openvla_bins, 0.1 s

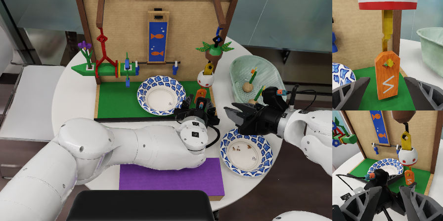R 180 -10 756, -61 -36 71, 79 -34 51, 22. L 118 -43 951, 19 -64 75, 97 22 -6, 45. Camera 847, 6 -53 -84

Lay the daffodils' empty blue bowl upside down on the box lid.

124 129 134 121 126 138 83 124 135 119 128 128 128 166
